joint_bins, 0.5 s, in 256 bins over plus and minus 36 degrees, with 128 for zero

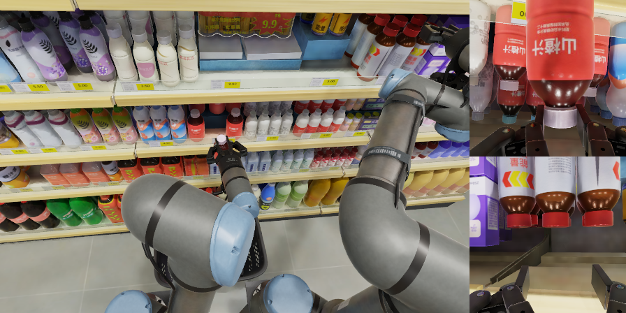R joints -128 -97 -83 -16 116 172, 547 -634 244, 96 -17 -25, 17 99 0, 63. L joints -121 -112 -132 46 126 162, 499 -70 -144, 96 12 -25, -15 98 -10, 33. Camera -80 5 619, 55 -12 -82, -11 -99 7

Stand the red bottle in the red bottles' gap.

128 128 128 128 128 128 182 137 163 149 21 121 99 0
